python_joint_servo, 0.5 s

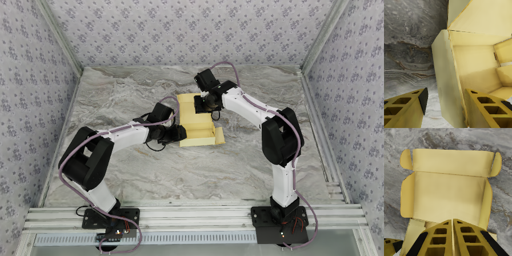R joints 34 115 95 -42 2 24, 414 -33 112, 40 23 -89, 19 -97 -17, 0. L joints -33 96 53 -15 14 -41, 310 66 49, 29 -47 -83, 2 -87 49, 43. Camera -186 15 942, 52 -1 -86, -1 -100 0
right.servo_j([0.592, 2.006, 1.653, -0.733, 0.028, 0.425])
right.gripper.move(0.000)
left.servo_j([-0.580, 1.679, 0.918, -0.266, 0.253, -0.711])
left.gripper.move(0.043)

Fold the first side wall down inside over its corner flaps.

left.servo_j([-0.581, 1.679, 0.914, -0.266, 0.250, -0.713])
left.gripper.move(0.044)
